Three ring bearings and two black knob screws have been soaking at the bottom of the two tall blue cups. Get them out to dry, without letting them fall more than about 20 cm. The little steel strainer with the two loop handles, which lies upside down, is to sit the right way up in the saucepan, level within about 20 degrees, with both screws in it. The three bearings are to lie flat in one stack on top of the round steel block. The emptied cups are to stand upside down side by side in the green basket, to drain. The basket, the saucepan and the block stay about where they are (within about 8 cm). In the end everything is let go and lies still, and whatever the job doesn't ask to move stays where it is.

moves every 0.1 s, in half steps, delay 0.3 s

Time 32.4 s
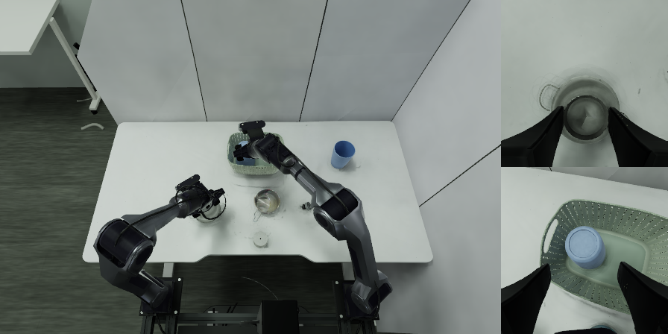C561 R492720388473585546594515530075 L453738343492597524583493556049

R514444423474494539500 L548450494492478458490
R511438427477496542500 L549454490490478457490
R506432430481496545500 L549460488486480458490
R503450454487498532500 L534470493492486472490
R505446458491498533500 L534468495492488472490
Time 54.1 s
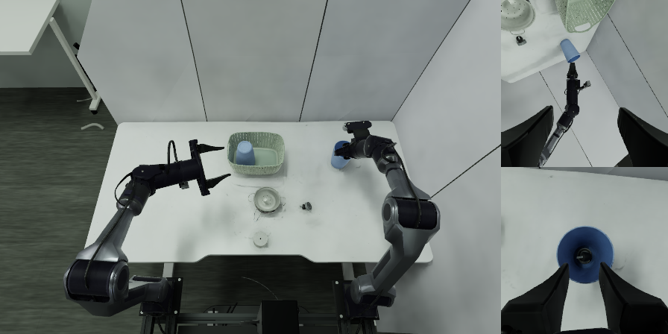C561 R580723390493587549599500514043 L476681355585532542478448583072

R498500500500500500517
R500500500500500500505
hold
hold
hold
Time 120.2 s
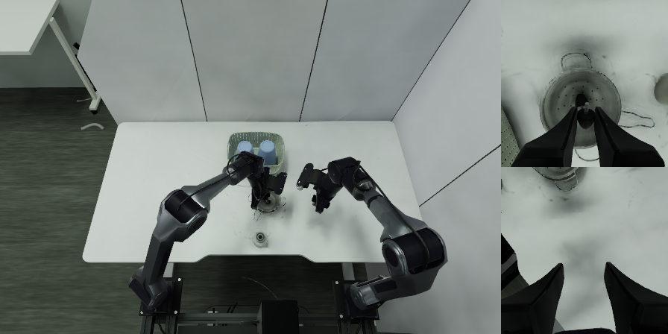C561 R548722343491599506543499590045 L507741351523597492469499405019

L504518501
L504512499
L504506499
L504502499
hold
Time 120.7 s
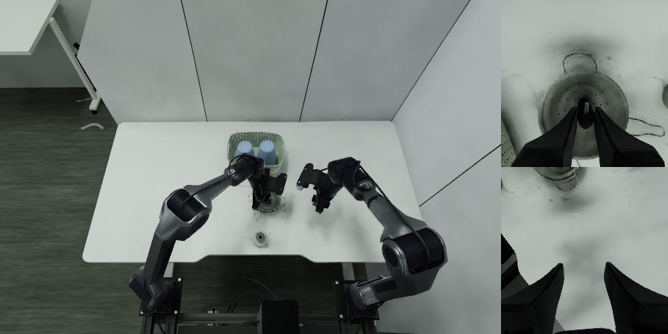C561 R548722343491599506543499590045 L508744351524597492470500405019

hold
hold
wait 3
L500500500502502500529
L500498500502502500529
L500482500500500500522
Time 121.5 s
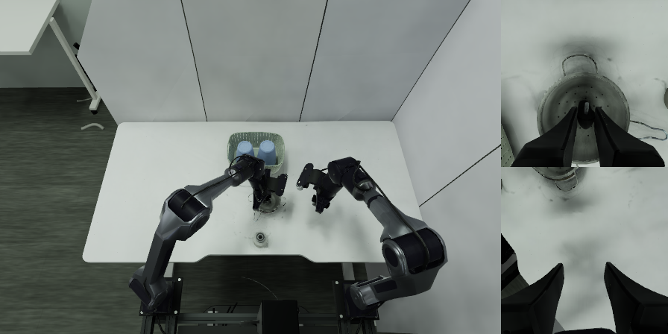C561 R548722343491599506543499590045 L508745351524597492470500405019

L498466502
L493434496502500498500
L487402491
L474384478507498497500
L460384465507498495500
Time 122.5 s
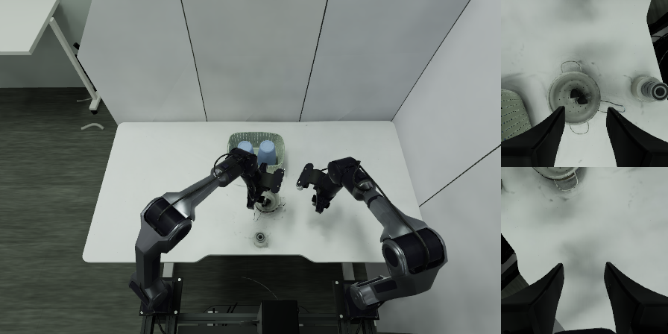C561 R548722343491599506543499590045 L504723346529596496469506405046

L490494500
L490494500
L490494500
L492494500
L494496501
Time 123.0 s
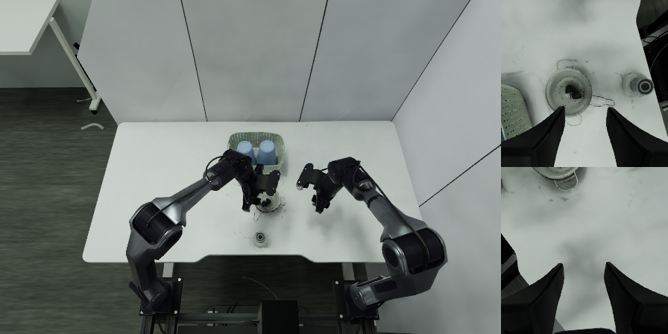C561 R548722343491599506543499590045 L502720343530595498469507405046

hold
hold
hold
hold
hold
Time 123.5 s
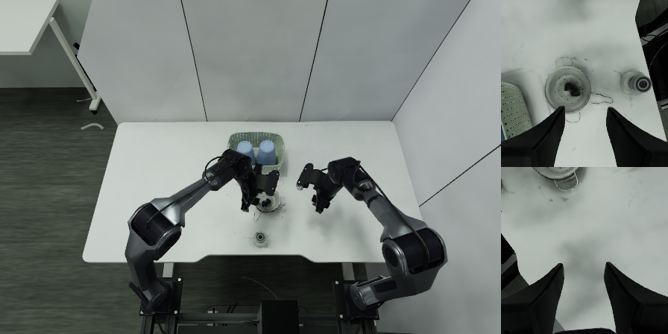C561 R548722343491599506543499590045 L501719343529596498469507405046

hold
hold
hold
hold
hold
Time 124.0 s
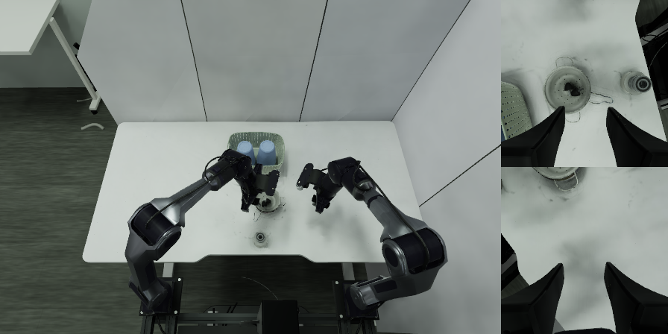C561 R548722343491599506543499590045 L501719343529596498469507405046

hold
hold
hold
hold
hold
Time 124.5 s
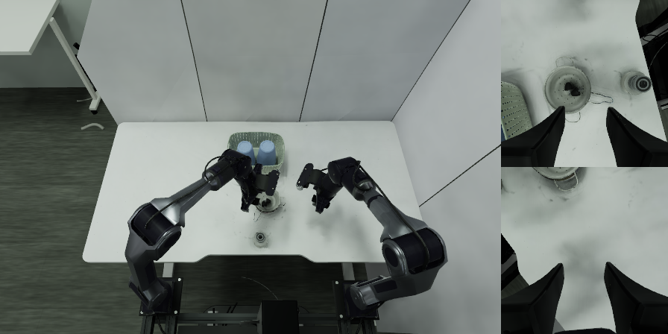C561 R548722343491599506543499590045 L501719343529596498469507405046

done
